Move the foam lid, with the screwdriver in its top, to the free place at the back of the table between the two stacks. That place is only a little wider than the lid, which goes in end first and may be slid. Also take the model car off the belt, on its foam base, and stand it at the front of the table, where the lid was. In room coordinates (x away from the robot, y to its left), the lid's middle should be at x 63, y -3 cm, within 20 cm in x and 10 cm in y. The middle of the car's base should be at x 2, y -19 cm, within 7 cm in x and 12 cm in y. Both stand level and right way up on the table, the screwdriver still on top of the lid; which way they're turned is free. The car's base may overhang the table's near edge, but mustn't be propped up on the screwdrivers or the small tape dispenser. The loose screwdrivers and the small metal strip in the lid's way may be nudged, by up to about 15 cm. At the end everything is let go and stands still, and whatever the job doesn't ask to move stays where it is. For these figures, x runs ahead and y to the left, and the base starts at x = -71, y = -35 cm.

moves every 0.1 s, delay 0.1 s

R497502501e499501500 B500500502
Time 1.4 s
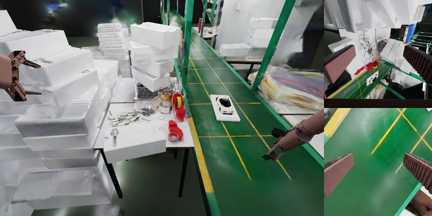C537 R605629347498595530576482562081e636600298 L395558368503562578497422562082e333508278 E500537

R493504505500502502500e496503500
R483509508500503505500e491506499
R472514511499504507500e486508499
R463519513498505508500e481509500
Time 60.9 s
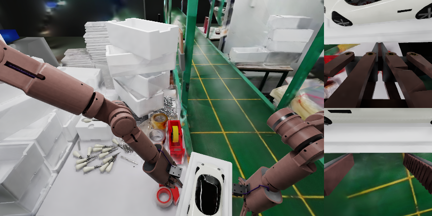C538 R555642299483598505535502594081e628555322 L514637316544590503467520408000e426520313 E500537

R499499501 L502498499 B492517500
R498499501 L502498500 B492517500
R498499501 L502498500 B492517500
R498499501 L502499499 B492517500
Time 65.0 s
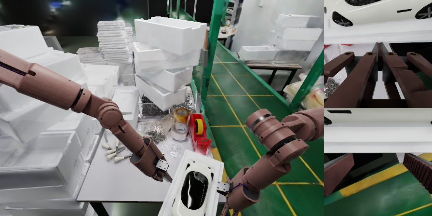C537 R545646299484598506542501591081e616560325 L505639320545589500459521411000e415526317 E500537

R484500503500503501500 L491500505500503499500
R485501503 L491500506500502499500
R485501502500502501500 L490500506499502499500
R484501503500503500500 L490500505499503499500
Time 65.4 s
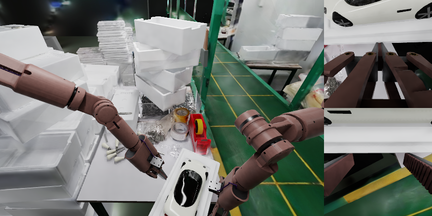C537 R540647301484598507546501589081e610562325 L501640323545589498455521413000e410528319 E500537

R484500503501503500500 L491501505
R489500501 L494500503500501500500
R489500502500501501500 L494500503500502500500
R486501503500502501500 L492501505499502500500
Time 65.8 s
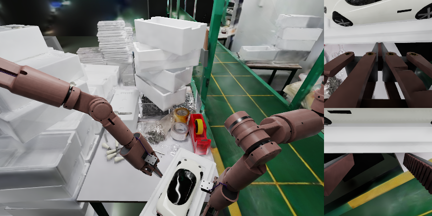C537 R535647301485598508550500587081e604563325 L497641325545589497452521415000e405530321 E500537

R485501503500502500500 L491501505499502500500
R485501503500502500500 L491501504500503499500
R485501502501503501500 L491501505
R485501502 L491501505499502500500
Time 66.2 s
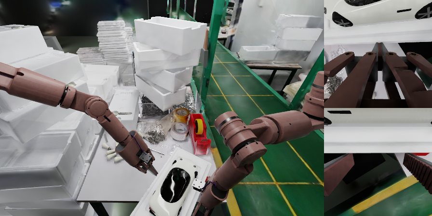C537 R529648302485598509554501584081e599565324 L492642328545589495448521417000e400533322 E500537

R485501503500502500500 L491501505499503500500
R489500502 L494500503
R489501502500501501500 L494500503500501499500
R486502503500502501500 L492501504500503499500
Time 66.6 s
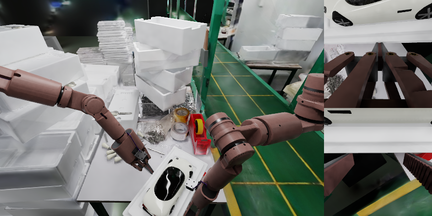C537 R524649303485598510557500582081e593566324 L488643330545589493445521419000e396535323 E500537

R485501502501503500500 L491501504
R485501502 L491501504499502500500
R485501503500502500500 L490501504499503500500
R485501503 L491502504500502500500
